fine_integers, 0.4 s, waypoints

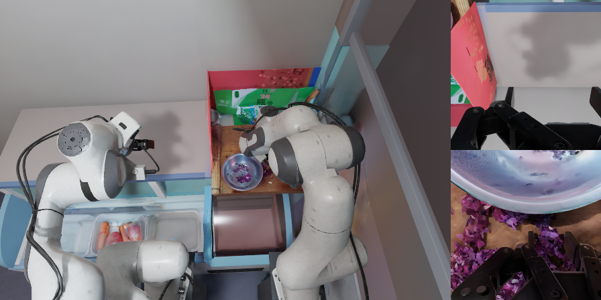R 524 -149 18, -1 -1 -100, 78 63 -1, 40. L 345 314 405, 48 0 -88, -3 100 -2, 87. Camera -102 -1 1136, 51 2 -86, 0 -100 -2
52365,-14945,1811,-13523,-28326,109,3985,34463,31372,40504,-506,26389,-105,8706

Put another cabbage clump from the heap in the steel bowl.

52629,-14848,1641,-13515,-28351,28,3997,34463,31372,40505,-506,26389,-105,8713
